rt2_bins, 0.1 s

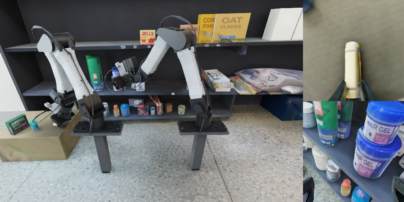R 334 183 112, 72 59 -36, 67 -73 16, 86. L 164 508 -82, 22 53 -82, 93 -37 1, 16. Camera -556 -1 439, 89 -1 -46, -1 -100 0

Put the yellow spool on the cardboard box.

0 131 128 128 129 132 120 33 128 128 126 128 128 128 231
